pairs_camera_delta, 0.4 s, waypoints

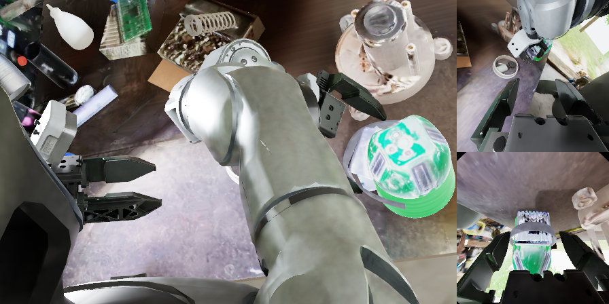R 147 -2 694, 80 43 42, 36 -90 24, 81. L -81 34 657, 99 -6 16, 17 49 -86, 61. Camera 705, -34 -36 -87

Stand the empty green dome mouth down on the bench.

R: position x=-19 y=-11 z=-12 rotation rx=+0.0 ry=-0.1 rz=+0.2 grip=+1 | L: position x=+0 y=+0 z=+0 rotation rx=-0.1 ry=+0.0 rz=+0.0 grip=+1
